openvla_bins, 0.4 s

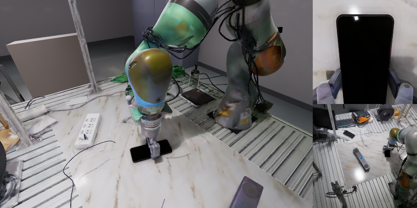R -23 197 696, -1 81 58, -32 -55 77, 73. Camera 574, 0 -81 -58

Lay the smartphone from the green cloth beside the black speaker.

128 117 120 128 128 128 96
